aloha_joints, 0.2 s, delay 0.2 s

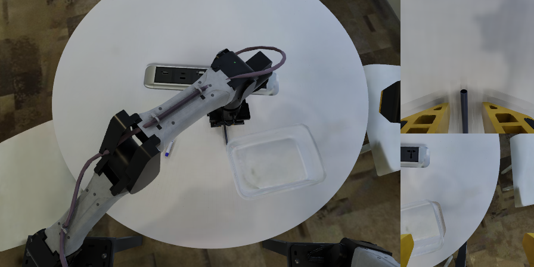R joints -13 77 97 -85 -7 -11, 269 -353 306, 45 2 -89, 0 -100 -2, 94. L joints -47 152 141 -80 1 -54, 340 -58 12, -2 1 -100, 12 -99 -1, 27. Camera 71 -8 725, 31 2 -95, 3 -100 -1
[-0.824, 2.659, 2.463, -1.395, 0.011, -0.944, 0.28, -0.233, 1.340, 1.697, -1.479, -0.114, -0.198, 1.00]

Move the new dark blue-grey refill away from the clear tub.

[-0.822, 2.658, 2.444, -1.386, 0.011, -0.942, 0.00, -0.233, 1.340, 1.697, -1.479, -0.114, -0.198, 1.00]
